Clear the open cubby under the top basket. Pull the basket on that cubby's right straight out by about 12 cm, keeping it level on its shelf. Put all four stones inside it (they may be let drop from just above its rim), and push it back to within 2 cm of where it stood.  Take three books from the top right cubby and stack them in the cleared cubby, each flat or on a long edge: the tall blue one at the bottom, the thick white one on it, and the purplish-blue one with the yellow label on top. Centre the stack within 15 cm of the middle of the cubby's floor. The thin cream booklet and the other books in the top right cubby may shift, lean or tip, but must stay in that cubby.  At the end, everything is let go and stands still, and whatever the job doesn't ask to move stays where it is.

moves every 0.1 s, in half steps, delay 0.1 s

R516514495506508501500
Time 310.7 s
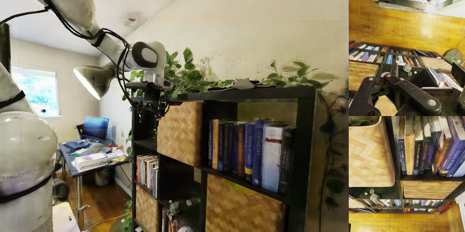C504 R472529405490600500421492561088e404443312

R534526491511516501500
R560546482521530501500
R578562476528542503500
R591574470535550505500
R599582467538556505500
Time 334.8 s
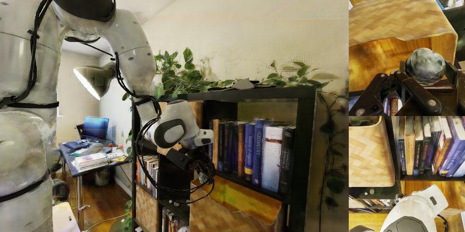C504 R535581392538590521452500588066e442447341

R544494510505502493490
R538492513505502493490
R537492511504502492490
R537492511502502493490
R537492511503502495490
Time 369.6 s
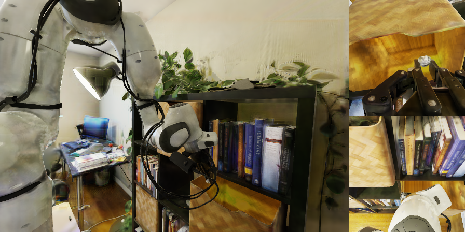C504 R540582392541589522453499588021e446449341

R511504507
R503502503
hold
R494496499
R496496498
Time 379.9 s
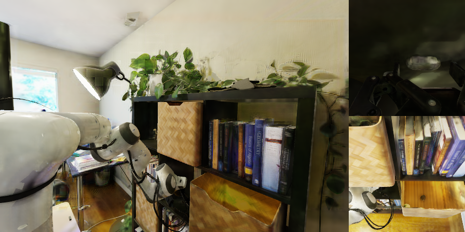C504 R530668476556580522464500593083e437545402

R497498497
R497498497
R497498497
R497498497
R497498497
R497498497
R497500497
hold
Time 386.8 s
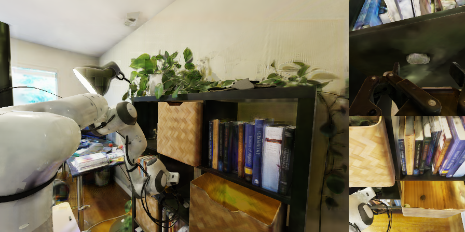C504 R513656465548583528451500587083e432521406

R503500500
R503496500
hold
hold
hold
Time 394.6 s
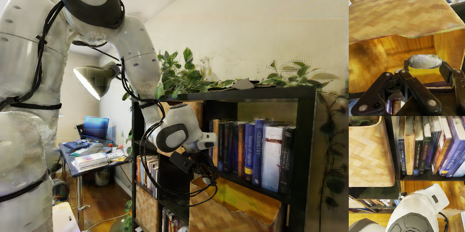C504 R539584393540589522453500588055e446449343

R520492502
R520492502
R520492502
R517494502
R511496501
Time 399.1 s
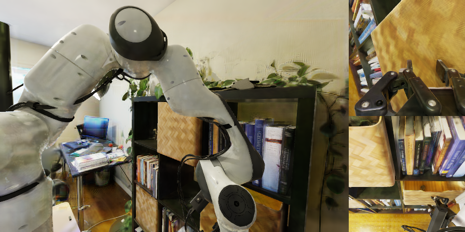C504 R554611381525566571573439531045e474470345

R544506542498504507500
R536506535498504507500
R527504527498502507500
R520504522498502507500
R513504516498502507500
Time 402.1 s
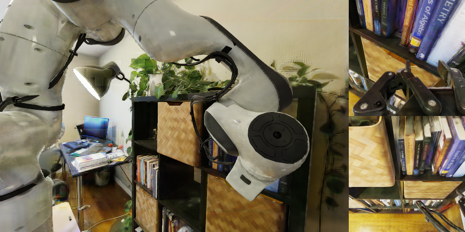C504 R568556366540552576592482464050e450450330

R481326518494550528500
R482340512494548528500
R482366507496542524500
R487386503496538521500
R490416500497530515500
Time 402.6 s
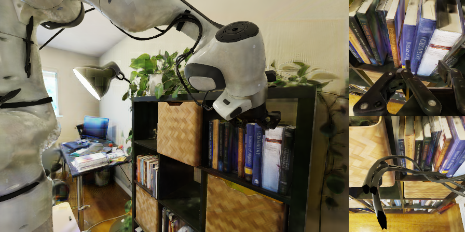C504 R569524370550563559579496439050e429442327

R493436498497524513500
R493460495499516508500
R494474492498512507500
R491488489498506504500
R490494490
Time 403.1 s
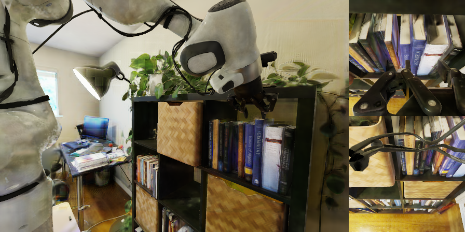C504 R570513371552568552571500429050e424442326

R488498492
R488498492
R487498493
R488498494
R486498496
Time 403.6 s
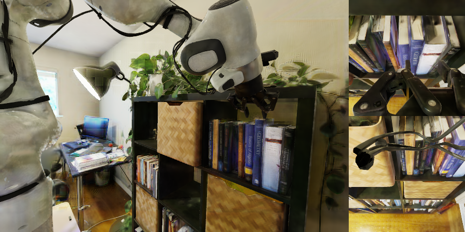C504 R570512370552568551570500428050e424442326

R487500497
R487502497
R489504499
R492504499
R494502499
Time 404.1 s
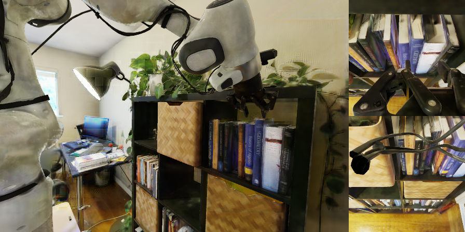C504 R569512370552568551570500428050e422442326

hold
hold
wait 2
R517502515500500497500
R532504531503500495500
R558510556505500493500
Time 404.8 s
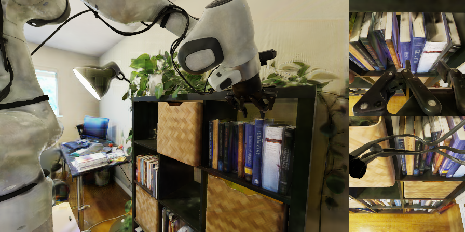C504 R568512370552569551570501429050e423442326

R583514577508500491500
R590524577505500491500
R590534567504502492500
R576536549502502493500
R566530537502502493500
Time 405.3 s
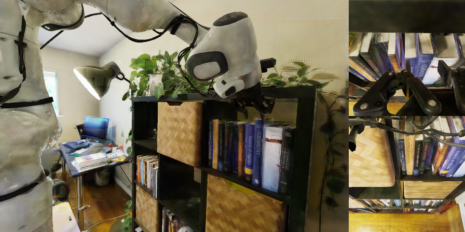C504 R576515380552566554571502430050e431443330

R551518525501502494500
R542510520499504493500
R534504516499504493500
R528502516502504493500
R527502514501504494500
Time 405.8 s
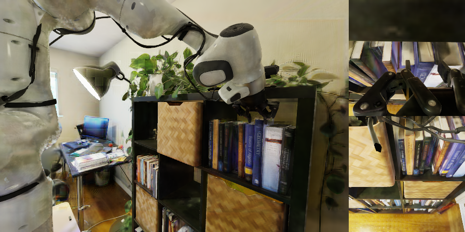C504 R580518383552566554571502430050e436444332

R526502513501502494500
R524502511501502494500
R524504511501502494500
R523504510
R518504506
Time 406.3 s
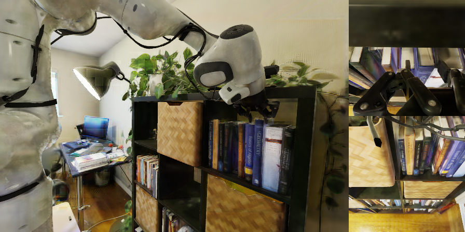C504 R582518384553565554571501429050e437445333

R510502502
R503498497
R499496496
R496496495
R496498498
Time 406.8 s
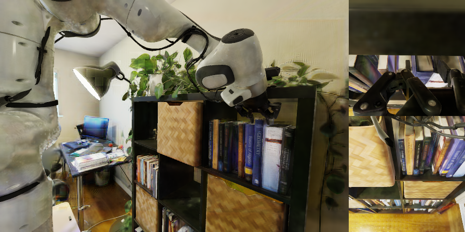C504 R584519385554564554570500429050e439445334

R494498499
R493498501
R494498499
R494498499
R494498499
R494498499
R494498499
R494500499
R494500499
R494502499
R494502499
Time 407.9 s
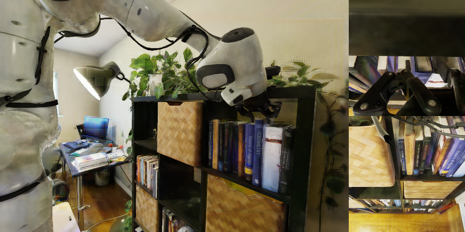C504 R584518385555564554570500429050e439445334

R494504499
R496502501
R497502500500500500460
R498500501500500500460
R500500500500500500460
R500500500500500500463
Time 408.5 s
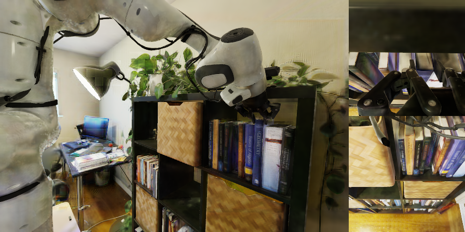C504 R583519385554564554570500429033e439445333

R500500500500500500471
R500500500500500500471
R500500500500500500471
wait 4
R492488491
R485474481
R473474470
R463472460
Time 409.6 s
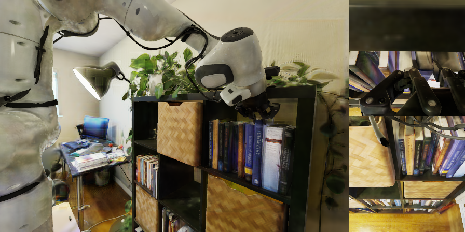C504 R583519384554565554570501429029e438445333

R459474456
R461476457
R466476464
R476476473
R481478477
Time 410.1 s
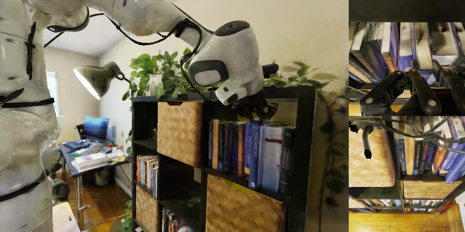C504 R576519378553565554570502429029e432443330

R485478478
R487478477
R487480477
R486480476
R487480474
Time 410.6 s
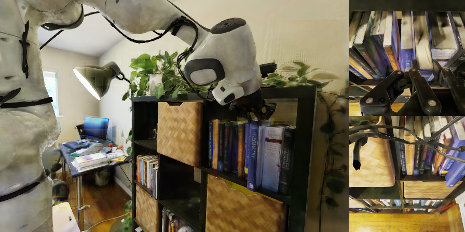C504 R574519376553565554570501429029e430443329

R491480479
R496480483
R499480486
R500480487
R501480489
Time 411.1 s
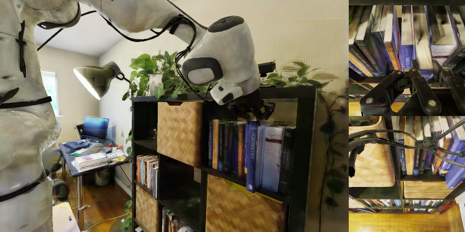C504 R572519375553565554570501429029e428442328

R501480489
R501480489
R504480492
R505482496
R507482502
R507486505
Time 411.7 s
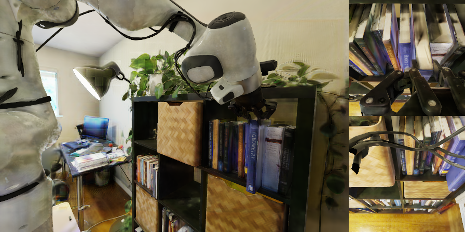C504 R571518373553565554570501429029e427442327

R507490505
R507494505
R507496505
R507498502
R507500502
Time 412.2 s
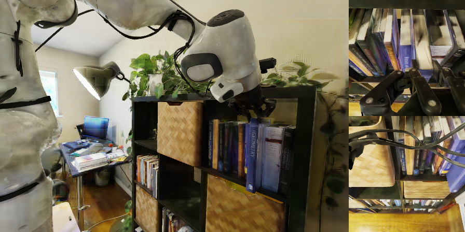C504 R571516373554564554571500429029e426442327

R506500501
R506502501
R498530494
R488556489
R488556489500502500517
R488554489498502501517
R489550493497500503517
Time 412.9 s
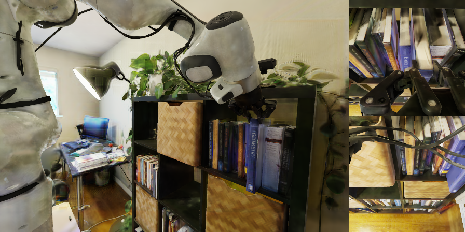C504 R572517373555563555570500429032e426442327

R488550494497500503511
R487550497
R486552498
R489546499497498505500
R493534501
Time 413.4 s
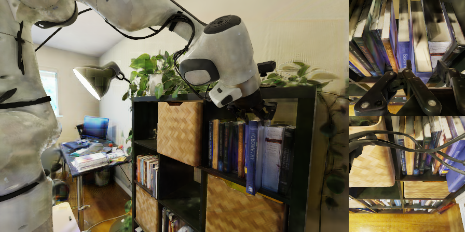C504 R571520372555563554570500429047e426442327

R498518501
R500504500
hold
R502494499
R511494507497500503500
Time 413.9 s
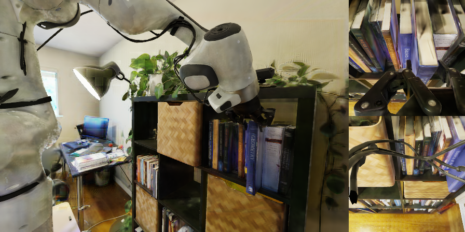C504 R570524372554565554570500429047e428442328

R519492518494500505500
R535492534489500512500
R550494547487502516500
R554498551487502518500
R554502551487502518500
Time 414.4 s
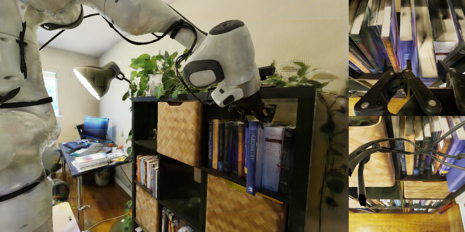C504 R573522375552569550571498429047e430443329

R545504540490502516500
R538504531491502515500
R528504521494502512500
R520502515496500511500
R512502511498500510500
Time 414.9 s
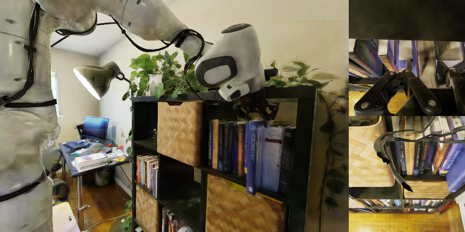C504 R580522382548575546570498429047e437445333

R506502508499500508500
R504504505499502508500
R503506503499502508500
R503506503499502508500
R503506503499500508500
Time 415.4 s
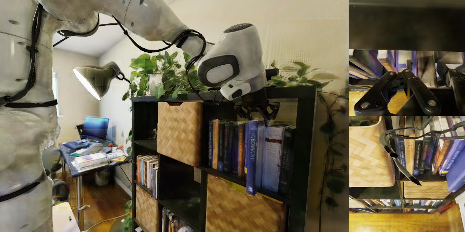C504 R581521382548575545570498429047e439445333

R504506502499500506500
R503506500
R503504500
R503504503
R501504504
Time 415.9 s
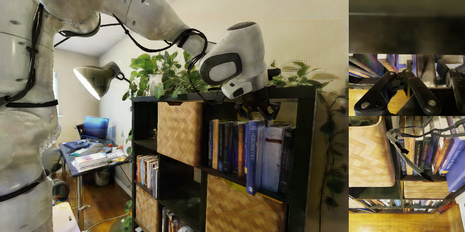C504 R581521382546577545570500429047e439445333

R501504502500500500460
R500506500500500500460
R499506498500500500460
R497508500500500500466
R497510500500500500471
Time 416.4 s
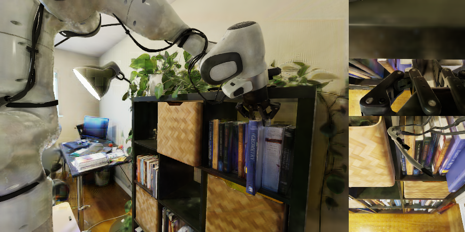C504 R582521383546576545570500429029e440445333

R497510500500500500471
R497510500498500501471
R497510500
R497510500
R497510500
R497510500
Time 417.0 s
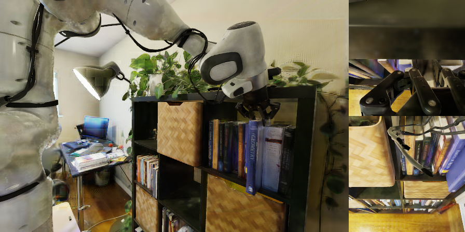C504 R582521383546577545570500429029e440445333

R491482492
R483454485
R483454485
R485454484
R487454487
R487454487503500495490
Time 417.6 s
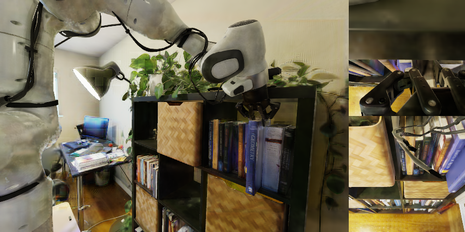C504 R581521382544578544570500429029e440445333

R487454490503500495490
R487454490503500495490
R488454492503500495490
R489456493505500493490
R492464496503500495490
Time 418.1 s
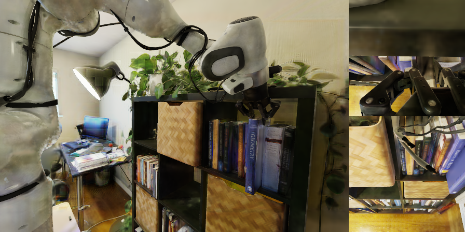C504 R580519381544578544571501429029e438445333

R494478499
R498492501
R503504503
R505508503
R507506505
